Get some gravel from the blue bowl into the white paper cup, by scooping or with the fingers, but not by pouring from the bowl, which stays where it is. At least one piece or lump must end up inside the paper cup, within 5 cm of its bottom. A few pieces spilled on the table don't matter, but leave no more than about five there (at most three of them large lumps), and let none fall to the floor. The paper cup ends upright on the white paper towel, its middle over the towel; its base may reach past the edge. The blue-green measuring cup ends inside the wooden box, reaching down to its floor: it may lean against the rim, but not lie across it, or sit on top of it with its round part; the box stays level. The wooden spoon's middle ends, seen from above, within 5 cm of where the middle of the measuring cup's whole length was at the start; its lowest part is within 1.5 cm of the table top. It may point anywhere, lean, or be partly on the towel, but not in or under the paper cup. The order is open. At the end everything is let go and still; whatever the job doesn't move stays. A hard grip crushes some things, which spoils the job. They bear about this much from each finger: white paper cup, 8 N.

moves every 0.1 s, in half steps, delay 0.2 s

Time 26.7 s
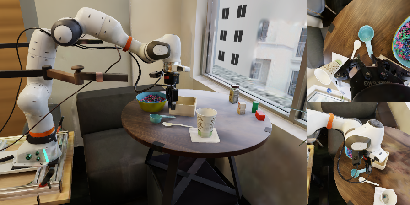C523 R517625528497596473468525592043e405532523

R485490511508468523500
R500492504505482513500
R510494499503490506500
R517494496502494502500
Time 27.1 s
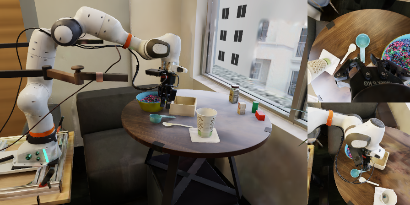C523 R511625531489596475449516584043e405532523

R517494496
R519494496
R519494496
R517496494
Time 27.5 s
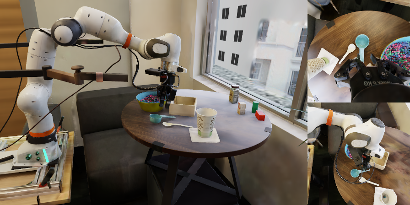C523 R511625532488596475447515583043e405532523

R515500495
R510504499
R506504501
hold
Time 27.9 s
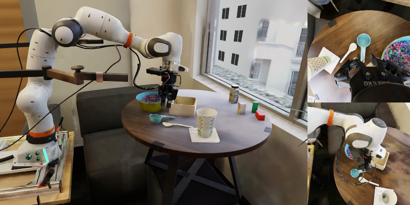C523 R513624531488596476447515583043e406533522

hold
hold
R496498498
R496498498
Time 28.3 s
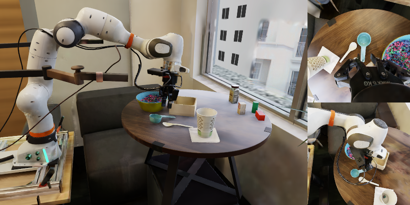C523 R513624531488596476447514583043e407533522

R496498498
R496498498
R496498498
R496498498
R496498498
R496498498
R496498498
R496498498
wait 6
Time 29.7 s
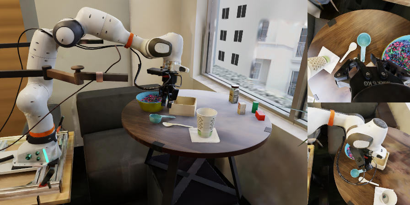C523 R513624531488596476447514583043e406533522

hold
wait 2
R503524494
R503548490
R503564486
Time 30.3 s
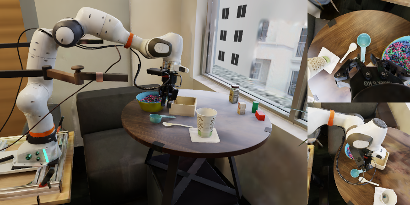C523 R512624531488596475446515583043e406533522

R504570484
R505564486
R507554489
R511536493
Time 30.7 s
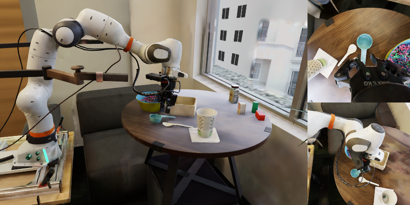C523 R511633529487596475446515583043e407533522

R512522497
R514512499
R516510502
R516508502502502496460
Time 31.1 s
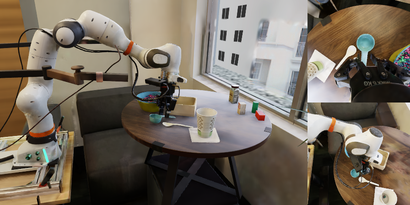C523 R510636528487596475446514583043e407533522

R516508502500502496460
R512510499500502498461
R508508501500502500470
R506506501500502500478
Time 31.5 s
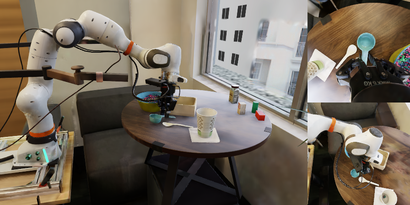C523 R511636528488596475446515583022e407533522

R506506501500502500479
R506506501500500500479
R506506501
R506506501
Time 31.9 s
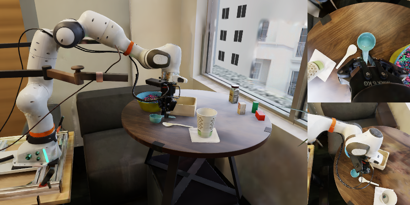C523 R512636528489596475446515583021e407534522

R504506500
R502506502
R500506502
R498506502
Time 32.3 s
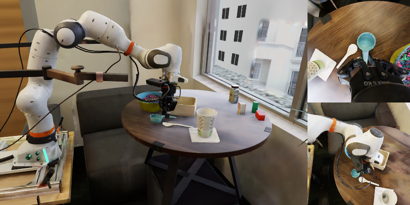C523 R512636528489596475447515583021e408534522

R498506502
R498506502
R498506502
R498506502
R498506502
R498506502
R494474495502500498490
R489444491
R493394493507498491490
R492348499512498483490
R507328529516496478490
R520330556521494476490
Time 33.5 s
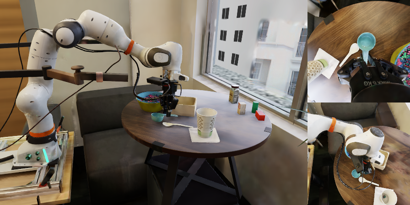C523 R515629526494597476448517584021e406532521

R545368589522492478490
R567408611522490480490
R586448627520490484490
R603474633518492484490
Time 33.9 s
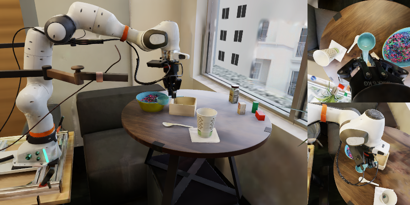C523 R523608535509598484450518585021e402530521

R611512632520496482490
R614540628522496478490
R583572595520498480490
R552592564518498482490
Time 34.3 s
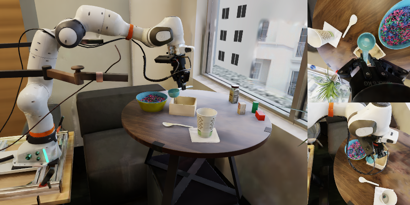C523 R539609553520598491448518584021e409535525

R519582534513500489490
R494566516511500495490
R481542504506500499490
R478524500
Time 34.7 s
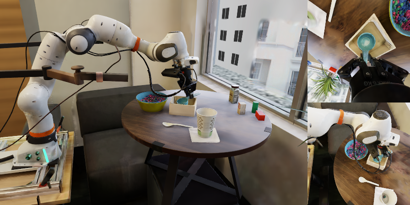C523 R547626560527596497449517584021e416541527

R472512499
R466512499
R466510499
R466510497
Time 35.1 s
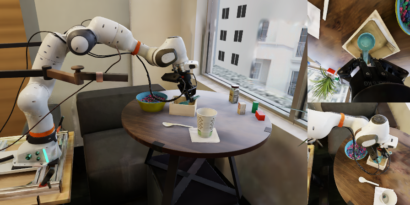C523 R547628560529596498449517584022e417541527

R466510497504502504514
R466510497504502504514
R466510497503502506514
R472502499504500504507
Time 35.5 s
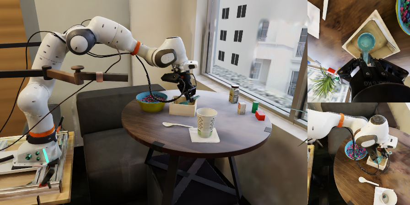C523 R547629560529596498449517584029e416541526

R482486502
R488478501
R490480499
R494488499
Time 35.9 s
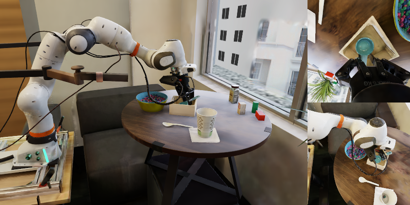C523 R544630560527596499450515585036e415540526

R496498500
hold
R502506500
R504504502
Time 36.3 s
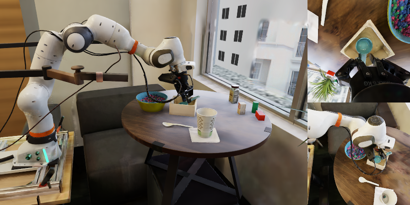C523 R543628560528596500450515585036e414539526

R504502502
R504502502
R504502502
R504502502
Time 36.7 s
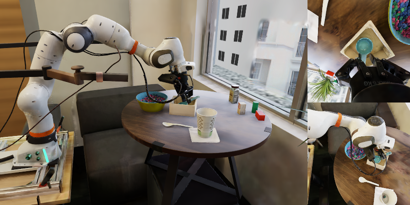C523 R543629559527596500449515585036e414539526

R504502502
R506502503
R506502501
R506502501
R506500501
R506498503
R504498502
hold
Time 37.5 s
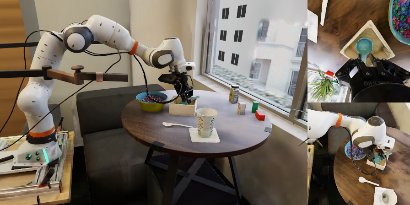C523 R543629560527596500449515585036e414539526

hold
hold
hold
hold
